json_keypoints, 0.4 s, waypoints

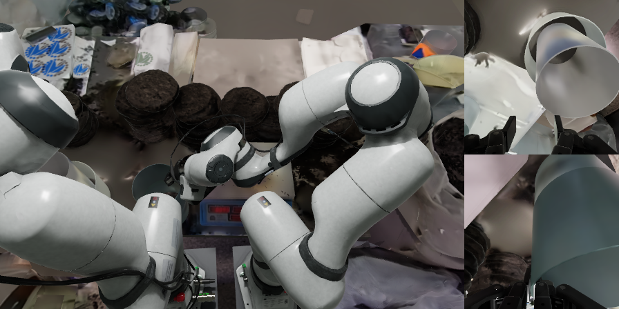R 331 147 235, 41 45 -80, -70 71 4, 7. L 396 582 370, -21 31 -93, -88 -47 4, 49. Camera -109 -3 1092, 50 -5 -87, -6 -100 3
{"right": {"points": [282.4, 93.9, 330.2, 340.8, 137.6, 234.0, 321.5, 157.1, 235.1]}, "left": {"points": [421.6, 544.9, 480.9, 365.6, 565.5, 371.2, 426.7, 598.3, 368.1]}}

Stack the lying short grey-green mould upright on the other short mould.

{"right": {"points": [283.1, 95.2, 329.9, 339.2, 142.0, 234.2, 324.9, 156.6, 235.1]}, "left": {"points": [421.4, 544.9, 480.9, 365.1, 565.4, 371.1, 427.0, 598.6, 368.1]}}
